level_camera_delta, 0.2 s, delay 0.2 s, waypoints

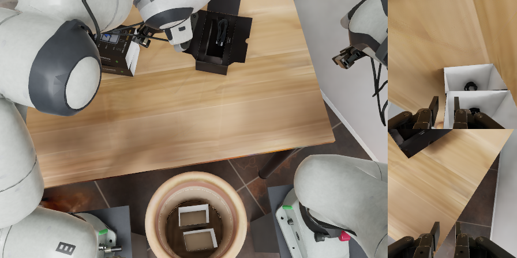R 366 798 453, -20 95 23, 74 -1 68, 26. L -163 924 592, -55 83 11, -25 -3 -97, 26. Camera 1013, 0 95 31, 100 0 0

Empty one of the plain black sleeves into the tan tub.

R507499509498501500500 L500499499500499500501
